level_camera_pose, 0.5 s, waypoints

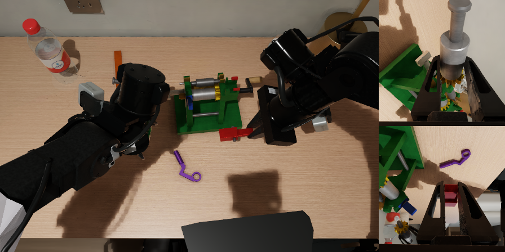R 124 521 196, -40 92 -5, 5 -3 -100, 14. L -91 502 287, -2 60 80, 22 -78 59, 25. Camera 683, 0 93 37, 100 0 0
R531630299460592495505497400014 L477625322498560580522422559025

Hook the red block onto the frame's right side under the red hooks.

R529628319431571491507495400000 L477625322498560580522422559000
